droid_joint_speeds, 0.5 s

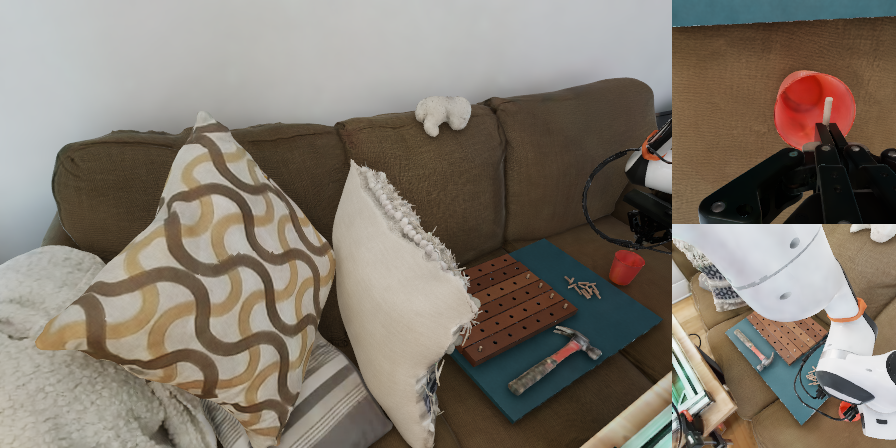R joints -37 62 -11 -93 21 154 28, 440 -479 150, 2 -1 -100, 100 2 2, 4. Camera 1 733 880, 70 -37 -60, -43 -90 5

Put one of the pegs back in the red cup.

[0.00, 0.04, 0.01, 0.03, 0.01, 0.02, -0.01, 1.00]
